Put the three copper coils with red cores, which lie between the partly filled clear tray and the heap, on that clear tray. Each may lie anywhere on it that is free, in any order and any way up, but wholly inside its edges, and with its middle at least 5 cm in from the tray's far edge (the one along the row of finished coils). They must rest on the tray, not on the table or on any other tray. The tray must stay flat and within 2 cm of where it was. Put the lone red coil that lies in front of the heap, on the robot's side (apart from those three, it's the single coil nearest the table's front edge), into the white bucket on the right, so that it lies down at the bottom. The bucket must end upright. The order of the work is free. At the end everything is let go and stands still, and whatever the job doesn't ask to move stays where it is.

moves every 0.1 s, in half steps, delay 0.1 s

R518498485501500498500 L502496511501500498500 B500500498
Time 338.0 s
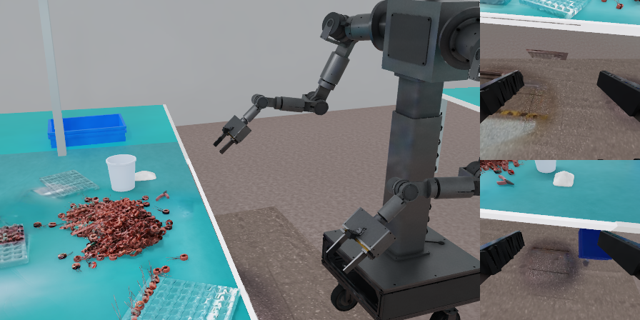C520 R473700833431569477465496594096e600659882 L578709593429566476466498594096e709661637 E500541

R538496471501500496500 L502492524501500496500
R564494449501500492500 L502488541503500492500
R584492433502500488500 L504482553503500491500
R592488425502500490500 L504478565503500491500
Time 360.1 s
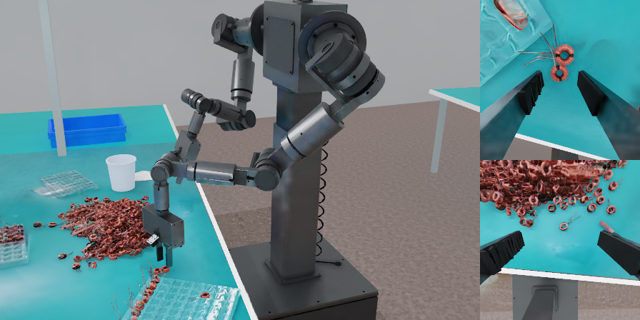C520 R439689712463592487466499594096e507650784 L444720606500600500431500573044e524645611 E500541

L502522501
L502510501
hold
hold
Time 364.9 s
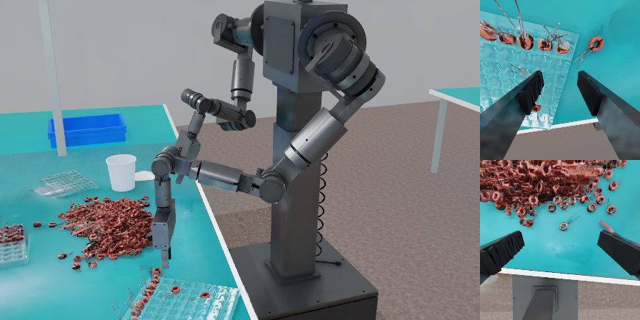C520 R439689712463592487466499594096e507650784 L448706586500600500506500600043e527646591 E500541

L469508548500568500500
L470516547500568500500
L473528539500568500500
L476538536500568500500
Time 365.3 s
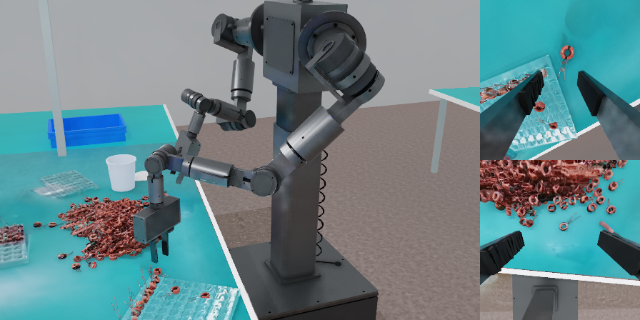C520 R439689712463592487466499594096e507650784 L441710597500600501557499582043e521643592 E500541

L484538526500548500500
L489536517500526500500
L494518511498512499500
L499502502
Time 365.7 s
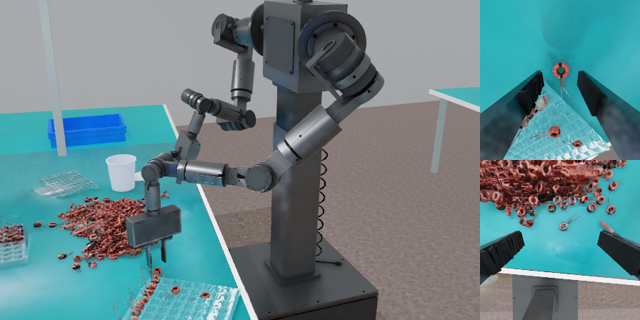C520 R439689712463592487466499594096e507650784 L438717602500600501580500560043e518640594 E500541

hold
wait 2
L500512500
L500524500
L502526501
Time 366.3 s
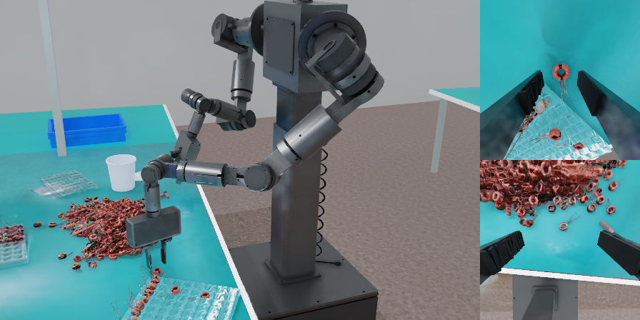C520 R439689712463592487466499594096e507650784 L438719602500600500580500560043e518640594 E500541

L502524501
L502518501
L501512498
L501506498
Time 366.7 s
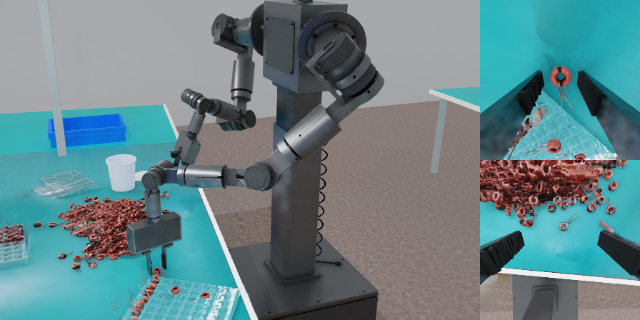C520 R439689712463592487466499594096e507650784 L438724602500600500580500560043e518640595 E500541

hold
hold
hold
L499500502502500501460
L499500502502500501460
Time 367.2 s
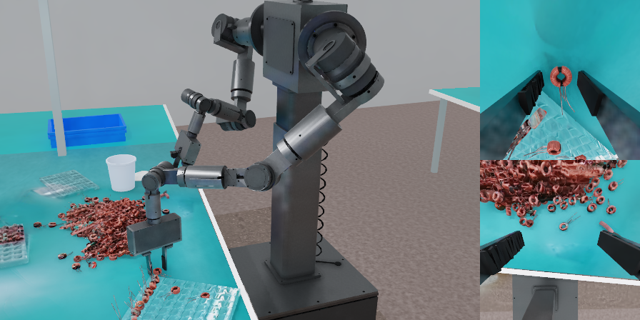C520 R439689712463592487466499594096e507650784 L438725602500600500580500559034e518640595 E500541

L500500500500500500477
L500498500500500500477
L500498500500500500477
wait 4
L500476500
L500452500
L508430479
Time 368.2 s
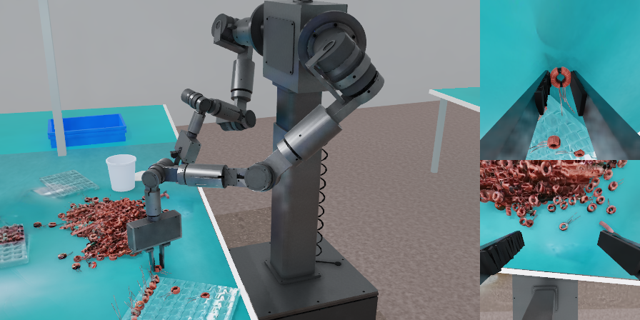C520 R439689712463592487466499594096e507650784 L438721603500600501581499559024e518640594 E500541

L517412459
L531446426
L542484396
L547496387
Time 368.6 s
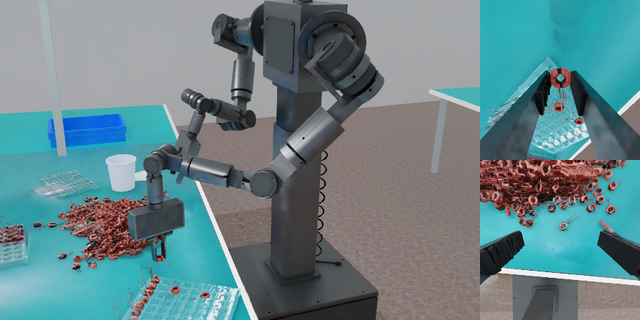C520 R439689712463592487466499594096e507650784 L443707590500600501581500559024e523642585 E500541

L549500390
L548500392
L548500392
L539518410
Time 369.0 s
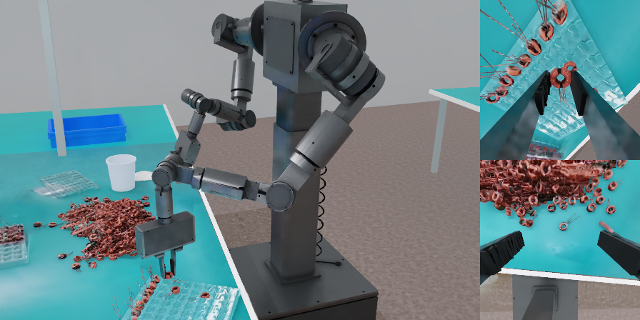C520 R439689712463592487466499594096e507650784 L454707566500600501581500559024e532645570 E500541

L530536428
L520546458
L510552484
L506540496
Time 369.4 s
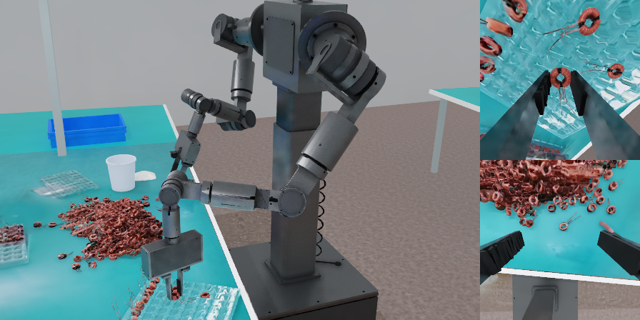C520 R439689712463592487466499594096e507650784 L459715553500600501580500560024e539645563 E500541

L503528499
L500514500
hold
hold
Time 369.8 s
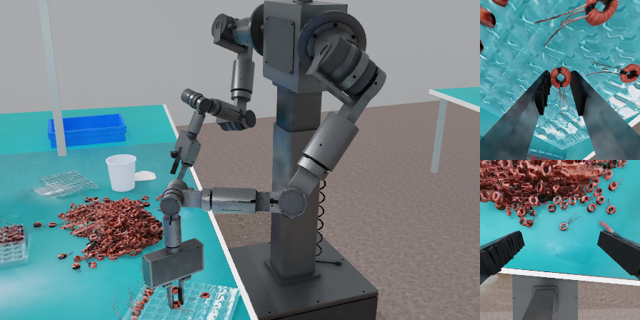C520 R439689712463592487466499594096e507650784 L460720553500600501580500560024e539646564 E500541

hold
L500500500499500502519
L500500500499500502519
L502500501500500500509
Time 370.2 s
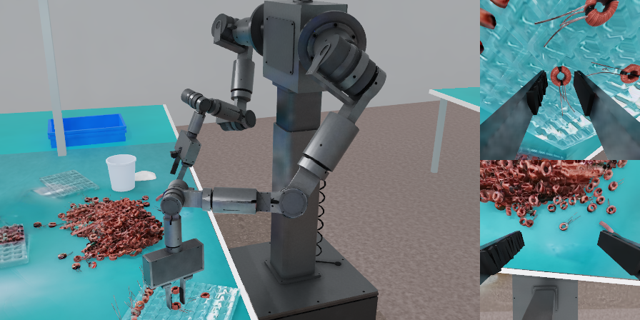C520 R439689712463592487466499594096e507650784 L460720553499600500581500559039e540646564 E500541

hold
hold
hold
L500476500
L502452501
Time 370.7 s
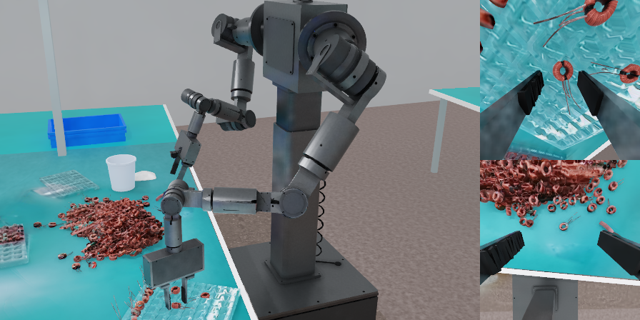C520 R439689712463592487466499594096e507650784 L460719553500600500581500559044e541646564 E500541

L521426501510500508500
L540406502522500516500
L562418499530500524500
L578434501535500527500
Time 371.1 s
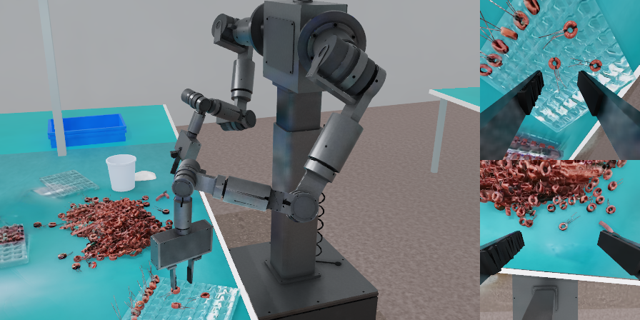C520 R439689712463592487466499594096e507650784 L466702554491599513581500559044e549647559 E500541

L568454499529500521500
L551470499521500514500
L526486499511500506500
L505498498
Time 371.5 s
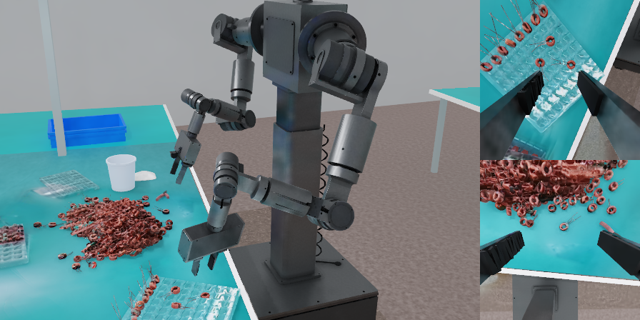C520 R439689711463592487466499594096e507650784 L479693554477592531580500560044e568650554 E500541

hold
hold
hold
R494518500498518493460
R487536500497538484460
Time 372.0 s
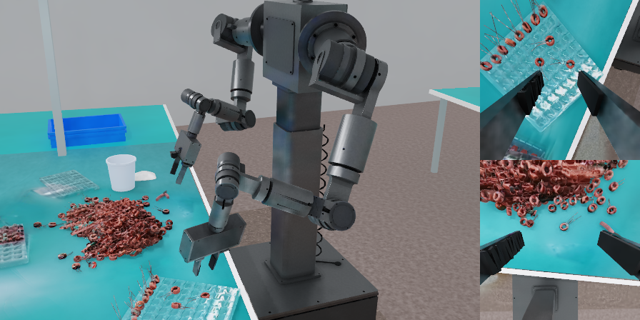C520 R439690711464593488469500595083e506649783 L480693554477592532580500560044e569650554 E500541

R484548498495550479472e457488471
R479554499494556475483e443488475
R472556500496558475494
R475556497496558475500
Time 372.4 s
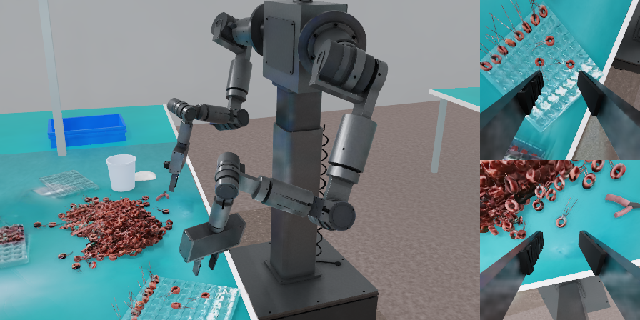C520 R435702712478597497509505599045e498646777 L479693554477592532580500559044e569650554 E500541

R480556497497558473500
R479554499496558475500e428486486
R479544499498542482500e438494501
R478536501500526489500
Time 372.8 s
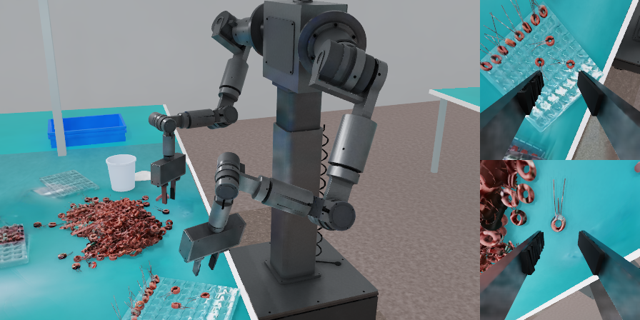C520 R431714711496600500551502586044e487642772 L479693554477592532580500559044e569650554 E500541

R492518499498512495500
hold
hold
hold
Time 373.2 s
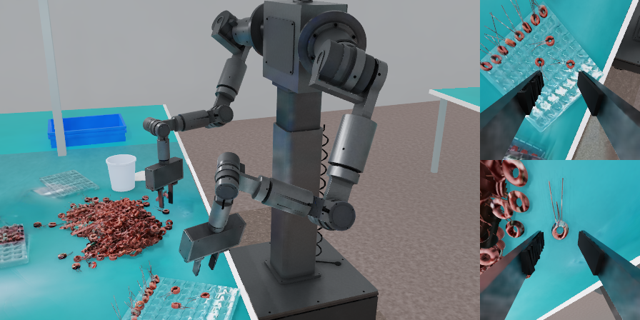C520 R429717711500600499558501581044e482641772 L479693554477592532580500559044e568650554 E500541

hold
R498512499
R498526499
R500526500503502499500
R500524500
R498516499
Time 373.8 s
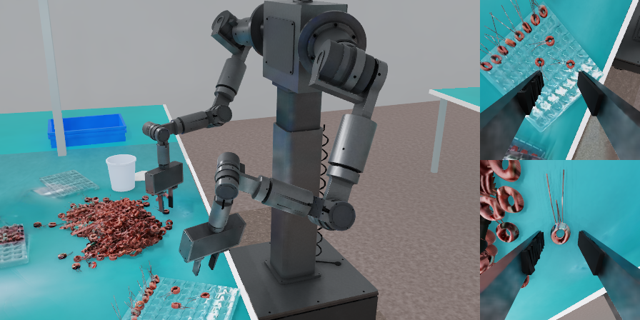C520 R429722711500600500558500581044e481641772 L479693554477592532580500559044e568650554 E500541

R498512499e487506512
R498506499e488506510
R497502503
hold
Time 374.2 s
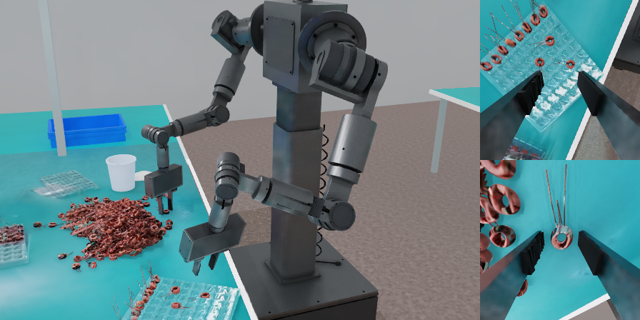C520 R428725711500600500559500581044e479642773 L479693554477592532580500559044e568650554 E500541

hold
R500500500500500500460
R500500500500500500460
R500498500500500500477
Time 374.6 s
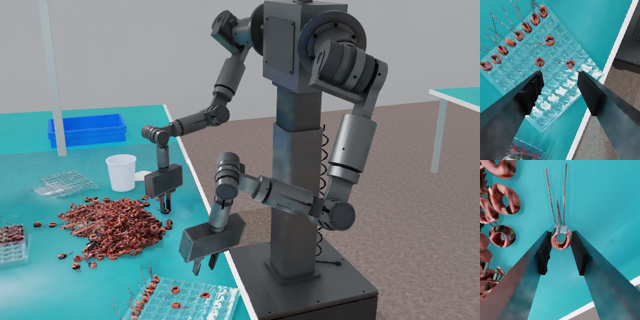C520 R428725711500600500559500581024e479642773 L479693554477592532580500559044e568650554 E500541

R500498500500500500477
R500500500500500500477
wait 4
R499476502
R499452504
R482426519
R465406538
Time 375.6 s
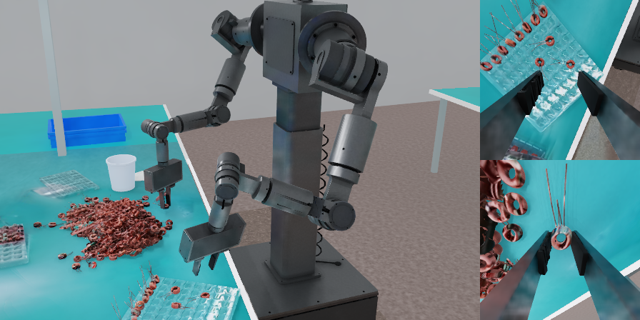C520 R428717712500600500559499581024e479642773 L479693554477592532580500559044e568650554 E500541

R450414554496500499490
R439426567495500496490e452512531
R432436575495500496490e440508535
R426442579495500496490
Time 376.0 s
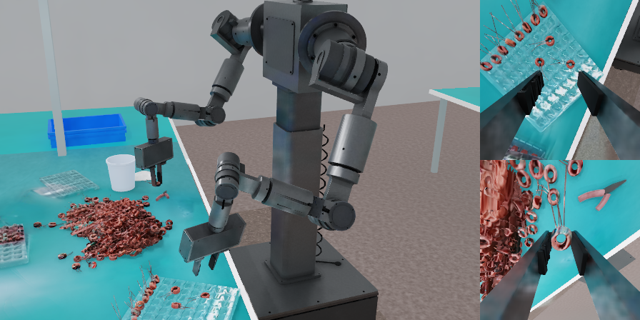C520 R417699725503600498558500581024e472643778 L479693554477592532580500559044e568650554 E500541

R426452584496502494490
R423458587496502494490
R421470588496500494490
R420480590495500496490
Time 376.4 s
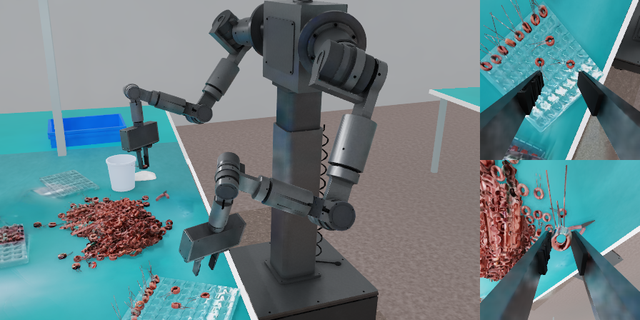C520 R401689744508600495558500582024e458643786 L479693554477592532580500559044e568650554 E500541

R421490592496502494490
R421496592496502494490
R430498581495500496490
R440502570497500497490
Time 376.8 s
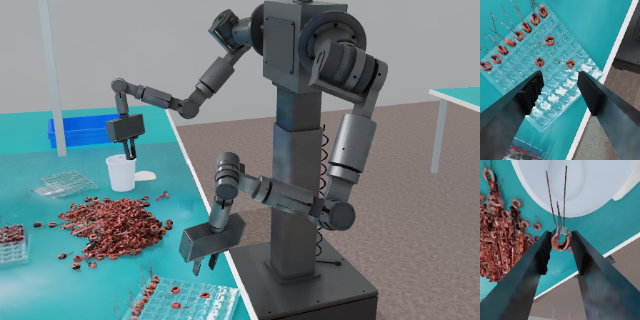C520 R384687763512599491558500581024e445641797 L479693554477592532580500559044e568650554 E500541

R456500550
R470500536
R485500518
R497498503
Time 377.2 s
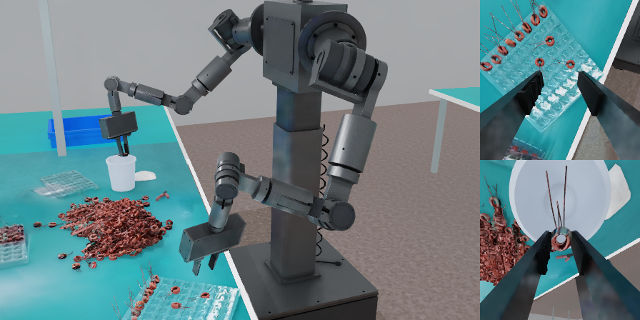C520 R376687773513599490558500581024e438639803 L479693554477592532580500559044e568650554 E500541

hold
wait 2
R498524499
R494548498
R498564499
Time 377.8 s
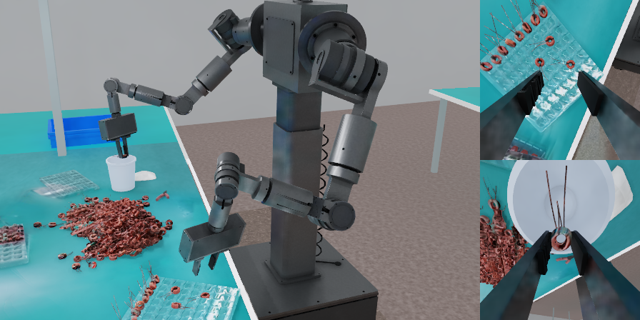C520 R375691773513599490558501581024e438639804 L479693554477592532580500559044e568650554 E500541

R502576501
R504570501
R504560501
R502548501
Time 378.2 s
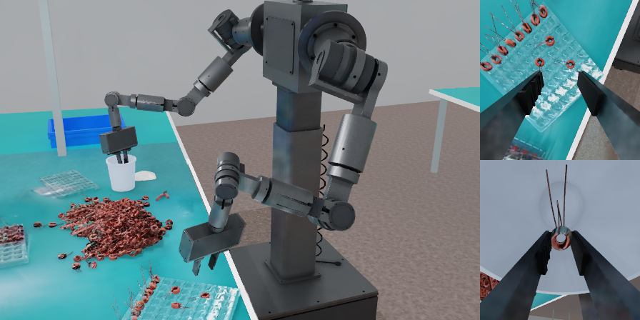C520 R375706773513599490558501581024e440641805 L479693554477592532580500559044e568650554 E500541

R502540501
R500528500
R500518500
R500510500
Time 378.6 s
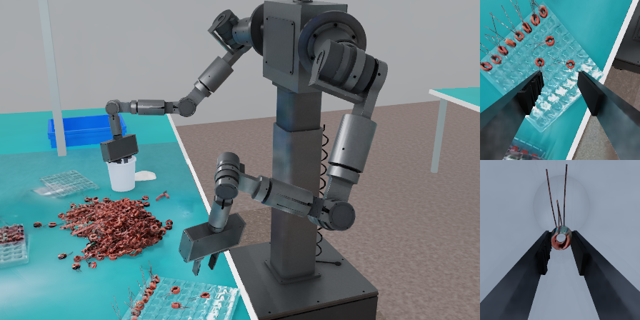C520 R375714773513599490558500581024e441642806 L479693554477592532580500559044e568650554 E500541

hold
hold
hold
R500500500501502498514
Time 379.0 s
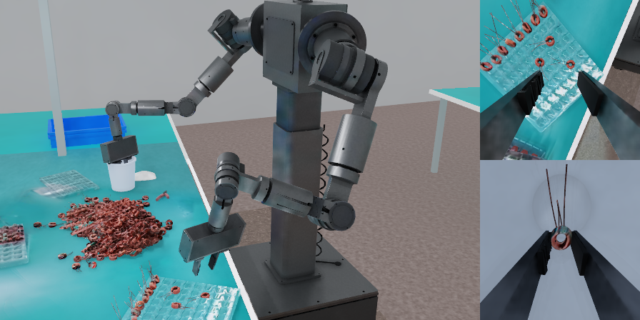C520 R375715773513599490558500581024e441642806 L479693554477592532580500559044e568650554 E500541

R500500500501502498511
hold
hold
hold
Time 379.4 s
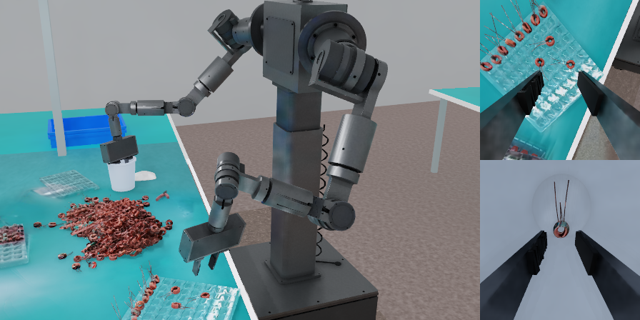C520 R375715773514599490559500581036e440642806 L479693554477592532580500559044e568650554 E500541

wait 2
R500476500
R500454500
R498424499
R498398499
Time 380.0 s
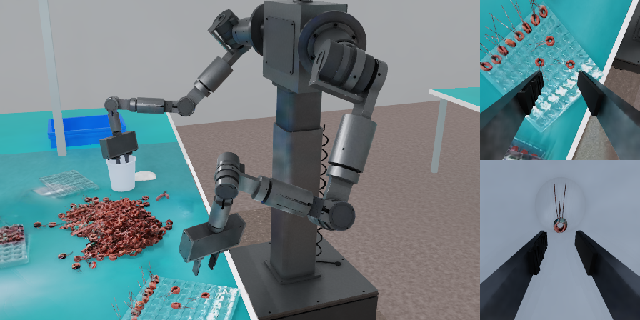C520 R375707773514598490559500581036e440641805 L479693554477592532580500559044e568650554 E500541

R502396501
R508398503
R511424504
R515448506
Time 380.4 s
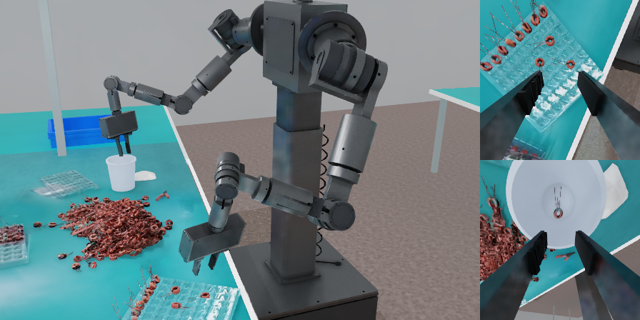C520 R377685774514598490559500581036e437639803 L479693554477592532580500559044e568650554 E500541

R509476503
hold
hold
hold
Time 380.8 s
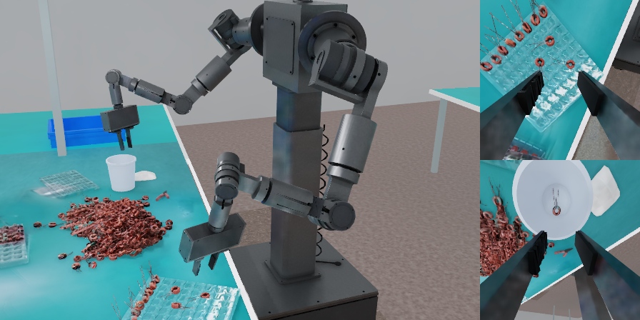C520 R378680774514599490559500581036e437638803 L479693554477592532580500559044e568650554 E500541

hold
hold
hold
hold
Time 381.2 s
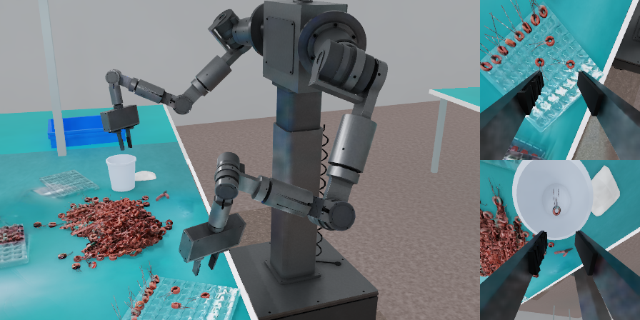C520 R378680774514599490559500581036e437638803 L479693554477592532580500559044e568650554 E500541

hold
hold
hold
hold
